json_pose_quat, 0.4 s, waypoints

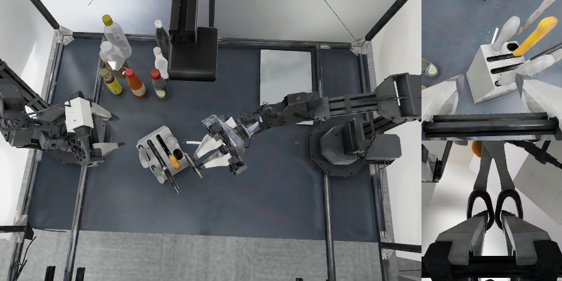R -139 15 353, -59 81 -4, -70 -53 -47, 16. L -72 214 356, 25 -67 -69, -95 -31 -5, 61. Camera -267 -27 1037, 26 1 -96, 5 -100 0
{"right": {"position": [-0.139, 0.015, 0.353], "rotation": [0.455, -0.703, 0.161, 0.523], "gripper": 0.016}, "left": {"position": [-0.072, 0.214, 0.356], "rotation": [0.213, 0.740, -0.547, 0.329], "gripper": 0.061}}

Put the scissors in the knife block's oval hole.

{"right": {"position": [-0.143, 0.030, 0.356], "rotation": [0.452, -0.689, 0.193, 0.533], "gripper": 0.000}, "left": {"rotation": [0.213, 0.739, -0.547, 0.329], "gripper": 0.062}}
